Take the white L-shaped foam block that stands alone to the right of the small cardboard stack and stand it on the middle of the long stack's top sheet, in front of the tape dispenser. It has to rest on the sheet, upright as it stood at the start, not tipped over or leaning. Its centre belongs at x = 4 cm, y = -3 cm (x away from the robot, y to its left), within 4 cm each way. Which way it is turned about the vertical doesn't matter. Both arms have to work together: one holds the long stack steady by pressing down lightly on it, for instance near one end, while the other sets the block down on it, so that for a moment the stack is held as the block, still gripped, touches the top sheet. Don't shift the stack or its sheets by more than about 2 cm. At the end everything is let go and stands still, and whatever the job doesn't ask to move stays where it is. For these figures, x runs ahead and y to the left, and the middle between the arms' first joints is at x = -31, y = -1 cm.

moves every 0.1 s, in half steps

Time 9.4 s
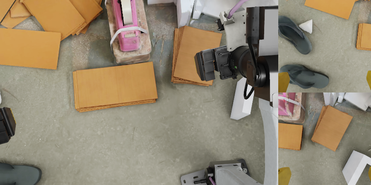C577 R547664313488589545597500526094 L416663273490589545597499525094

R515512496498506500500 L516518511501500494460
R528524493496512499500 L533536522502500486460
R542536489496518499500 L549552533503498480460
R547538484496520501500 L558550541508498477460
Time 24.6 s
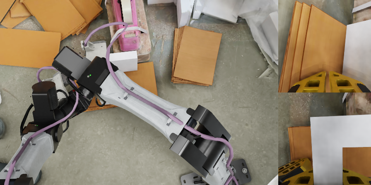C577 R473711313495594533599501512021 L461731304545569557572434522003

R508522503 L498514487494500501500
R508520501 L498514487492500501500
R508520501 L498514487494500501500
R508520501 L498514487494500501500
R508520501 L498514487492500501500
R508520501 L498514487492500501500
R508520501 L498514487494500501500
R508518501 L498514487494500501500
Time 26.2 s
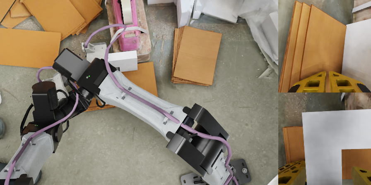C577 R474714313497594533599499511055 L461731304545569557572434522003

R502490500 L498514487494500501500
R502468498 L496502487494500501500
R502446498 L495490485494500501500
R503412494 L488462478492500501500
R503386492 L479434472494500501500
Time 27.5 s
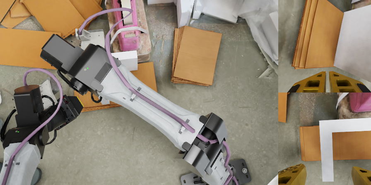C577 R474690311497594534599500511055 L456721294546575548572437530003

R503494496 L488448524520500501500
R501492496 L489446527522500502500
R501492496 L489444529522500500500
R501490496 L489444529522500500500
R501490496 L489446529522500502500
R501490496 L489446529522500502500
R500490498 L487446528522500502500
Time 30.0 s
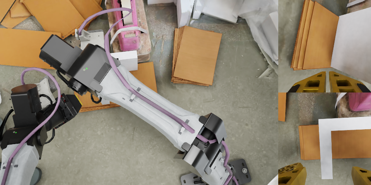C577 R475689310497594534599499511055 L456717295545573551572436528003

L493470517514500500500
L496480511510500500500
L499492508506502499500
L499496506
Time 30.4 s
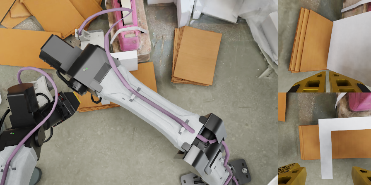C577 R475689310497594534599499511055 L455715296546571553572435526003

L499496506
L499496506
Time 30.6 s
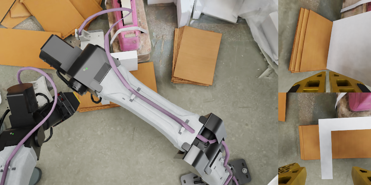C577 R475689310497594534599499511055 L455715296546571553571435525003

done
